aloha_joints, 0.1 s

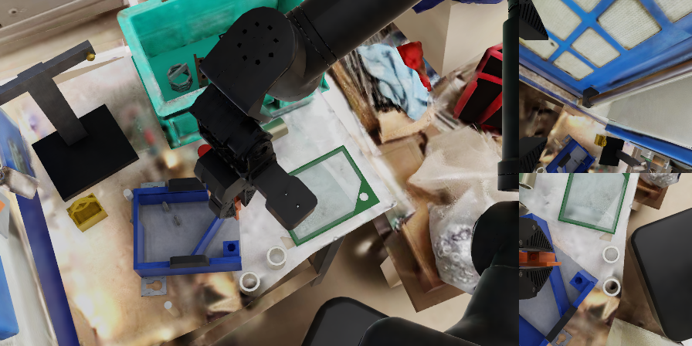R joints -131 -61 142 -124 -1 -14 67, 344 -215 144, 0 1 -100, 33 94 1, 18. L joints 136 39 -171 -117 -164 69 47, 265 227 540, 56 -11 -82, -18 -98 1, 108. Camera 178 19 1032, 16 -31 -94, -88 -47 0
[2.366, 0.675, -2.978, -2.050, -2.864, 1.203, 0.812, 1.00, -2.285, -1.059, 2.487, -2.171, -0.024, -0.238, 1.165, 0.17]

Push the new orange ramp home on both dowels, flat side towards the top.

[2.366, 0.675, -2.978, -2.050, -2.864, 1.203, 0.812, 1.00, -2.244, -0.941, 2.424, -2.091, -0.099, -0.209, 1.147, 0.00]
